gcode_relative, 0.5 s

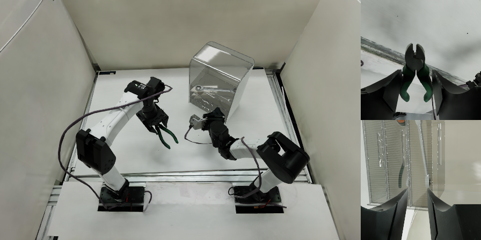R 360 -137 147, 97 14 -18, 21 -19 96, 29. L 247 127 194, 9 -5 -99, 63 -77 10, 46. Camera -184 13 956, 53 2 -85, 0 -100 -3

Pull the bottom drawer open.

T1 G91 G1 X18.6 Y17.5 Z-48.3 A-6.8 B0.5 C5.2 S29.9
T2 G91 G1 X0.0 Y0.0 Z0.0 A0.0 B0.0 C0.0 S0.5
